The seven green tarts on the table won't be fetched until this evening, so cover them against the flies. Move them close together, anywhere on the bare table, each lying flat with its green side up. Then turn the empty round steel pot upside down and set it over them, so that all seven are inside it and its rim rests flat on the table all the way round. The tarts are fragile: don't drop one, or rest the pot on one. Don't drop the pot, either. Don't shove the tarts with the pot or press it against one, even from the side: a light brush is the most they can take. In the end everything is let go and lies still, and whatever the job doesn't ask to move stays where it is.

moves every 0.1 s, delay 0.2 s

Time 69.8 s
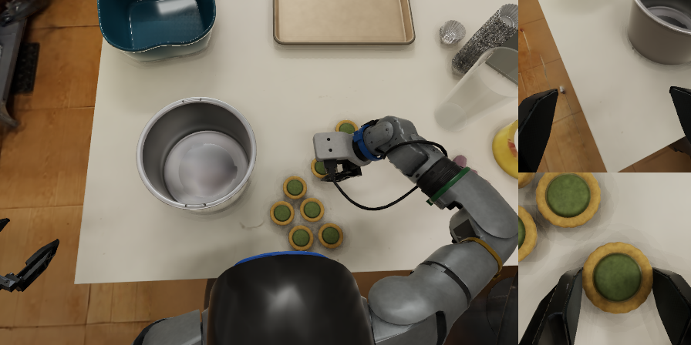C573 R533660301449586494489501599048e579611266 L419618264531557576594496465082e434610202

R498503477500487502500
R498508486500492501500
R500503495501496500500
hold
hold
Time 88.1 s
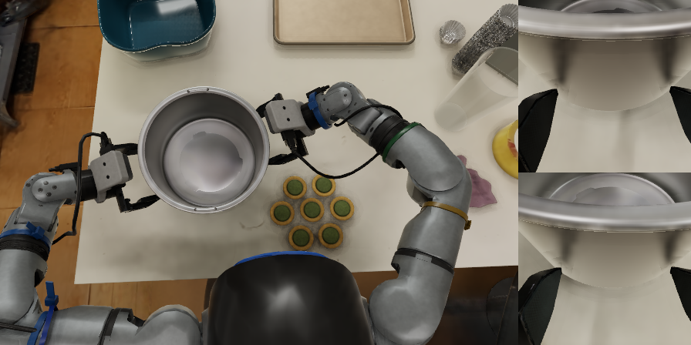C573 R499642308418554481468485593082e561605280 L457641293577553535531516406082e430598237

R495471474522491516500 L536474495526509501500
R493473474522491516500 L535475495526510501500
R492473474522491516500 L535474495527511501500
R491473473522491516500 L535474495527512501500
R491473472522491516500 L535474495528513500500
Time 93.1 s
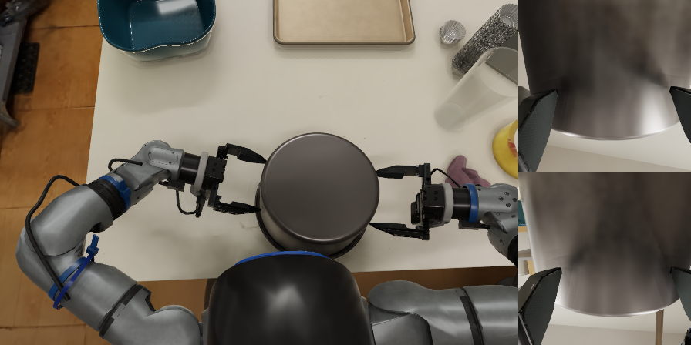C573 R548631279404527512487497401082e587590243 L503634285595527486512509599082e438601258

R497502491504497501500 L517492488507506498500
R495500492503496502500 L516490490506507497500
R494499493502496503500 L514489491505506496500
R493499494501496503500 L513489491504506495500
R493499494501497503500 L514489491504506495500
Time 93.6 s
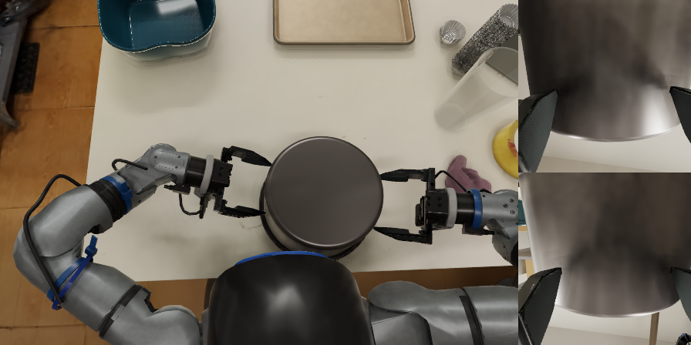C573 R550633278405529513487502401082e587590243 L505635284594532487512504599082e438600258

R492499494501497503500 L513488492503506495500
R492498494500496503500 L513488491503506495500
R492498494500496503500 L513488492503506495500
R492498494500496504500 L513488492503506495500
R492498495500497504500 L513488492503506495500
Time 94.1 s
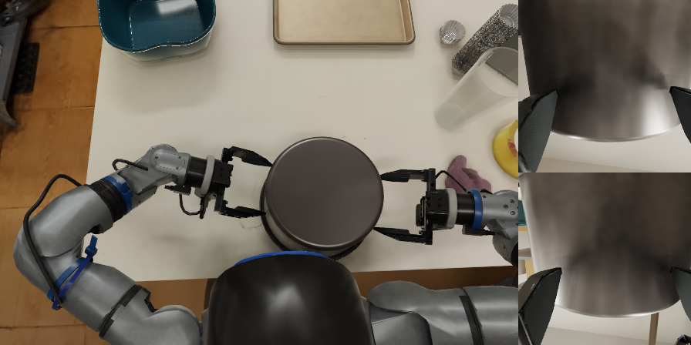C573 R550633278405530513487502401082e587590243 L505636284594532487512503599082e438600258

R492498495500497504500 L513488492503506495500
R492498494500496503500 L513488492503506495500
R492498494500496503500 L513488492503506495500
R492502492501496502500 L513489489504506496500
R493506489501497501500 L514490486504506497500
R492508488501497500500 L514493486504507498500
R491508489501496499500 L514494487504507497500
R490509492501496500500 L513497490504506495500
R491511493500496502500 L514501490503506494500
R491513493500496504500 L514503491503506494500e509503512
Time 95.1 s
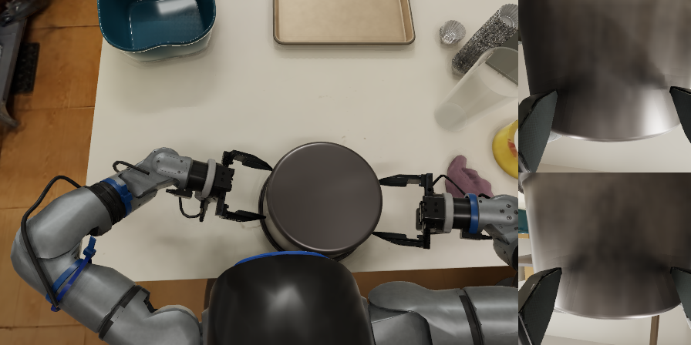C573 R550636276407535513487503401082e587590243 L505637282593536488512503599082e438600258

R490513494501496505500 L514503492504507494500e510502514
R490511494501496506500 L514501492504507494500
R490508493501496506500 L514498492503506493500
R490506493501496505500 L514497491503506493500
R490506493501496505500 L514496491503506493500
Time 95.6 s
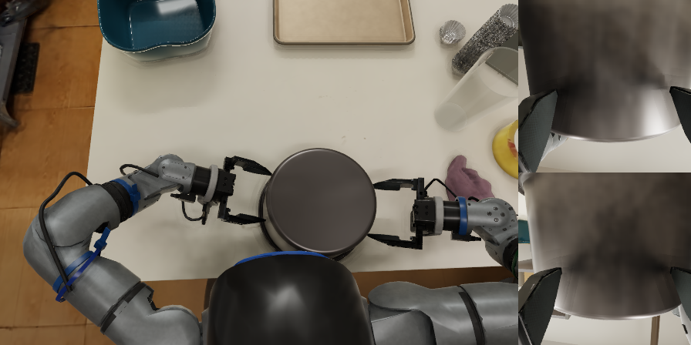C573 R550643276408536513487503401082e588595244 L505644282592537488512503599082e440602260

R492505493500497504500 L512496492503506495500e509499510
R493504493500497503500 L511496493503506496500e509496510
R495503493499498502500 L508496494501504497500
R497504492498498501500 L505497494500503498500
R499504492497499500500 L503498495500502500500
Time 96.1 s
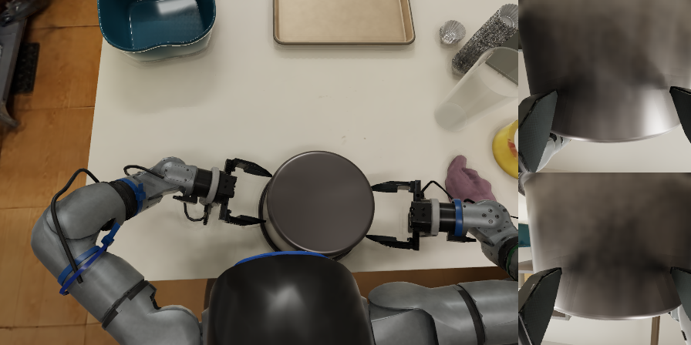C573 R550646276408536513487503401082e588597245 L505647282592536488512501599082e442602262

R502505492496500498500 L501499496500501501500
R505505492496500498500 L499499497
R507504493496501497500 L496499498500501501500
R511503493497501498500 L492498500
R514502493497501499500 L489497501
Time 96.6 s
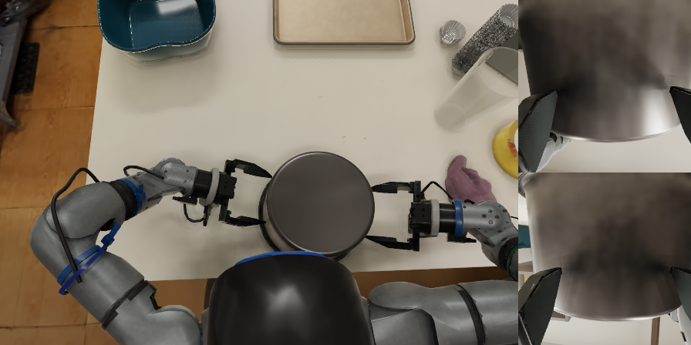C573 R551646276408537513487503401082e588597245 L505647282592537488512502599082e442602262

R515497493497502498500 L489492502
R515492494497502497500 L489487502
R517487493496503496500 L488482502500500498500
R519485493496503496500 L487480502
R519485493495504496500 L488480502499500498500
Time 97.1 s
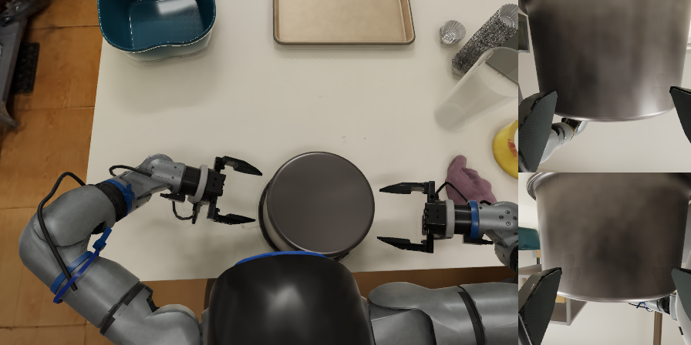C573 R556643275409540514486502401082e588594244 L500644283592538488513502599082e440600259

R517487493495504496500 L489482501
R513491493496503497500 L492487500500501498500
R510495494496502498500 L495490501
R506500495497502498500 L498494501
R505502496497502498500 L500495502
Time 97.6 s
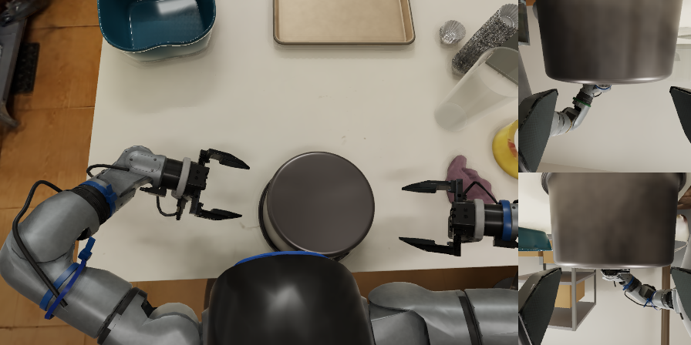C573 R562636274412545516483501401082e586588241 L495637283593536487513503599082e437597256

R504503495497501498500 L501497501
R503504494497501499500 L501497501
R503504495 L501497501
R503503495 L501497501
R502502497 L501498501
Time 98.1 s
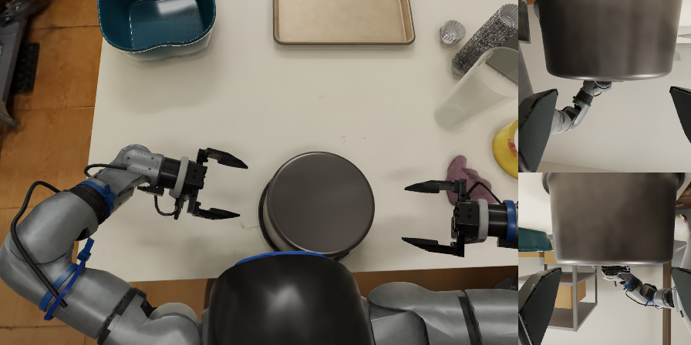C573 R563636273412545516482500402082e586587241 L494636283593535487513503599082e437596255

R502502498
R501501499
hold
hold
hold
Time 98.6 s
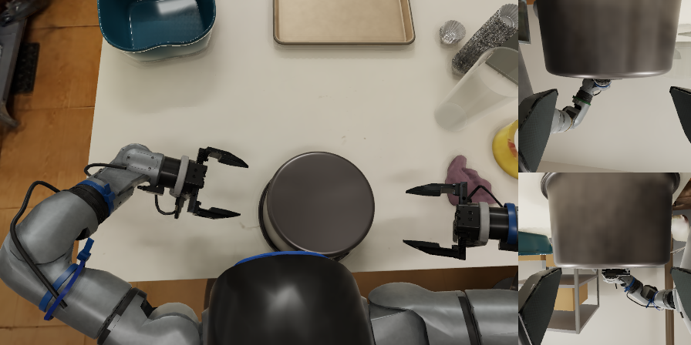C573 R564636273413546516481498402082e586587241 L494636283593535487513502599082e437596255

hold
hold
hold
hold
hold
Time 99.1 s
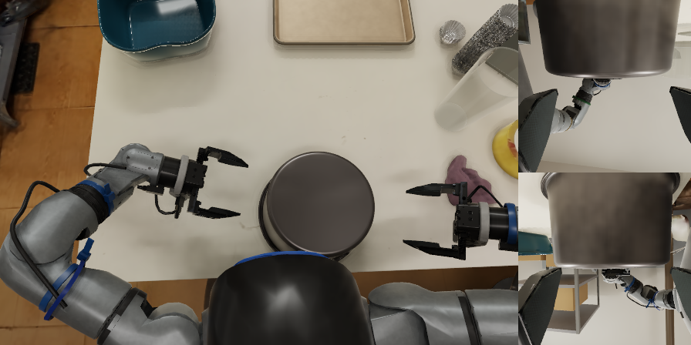C573 R564636273413546516481498402082e586587241 L494636284593535487513502599082e437596255

hold
hold
hold
hold
hold
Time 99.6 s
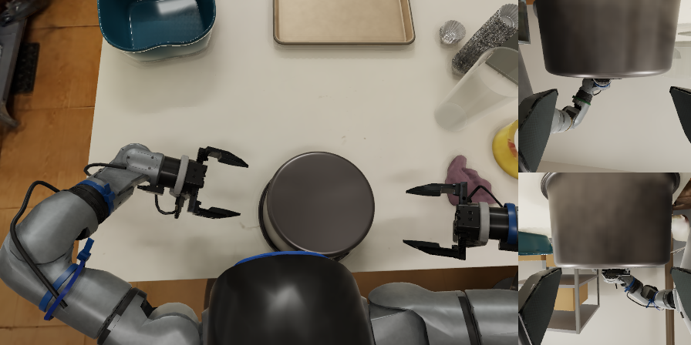C573 R564636273413546516481498402082e586587241 L494636284593535487513502599082e437596255

done
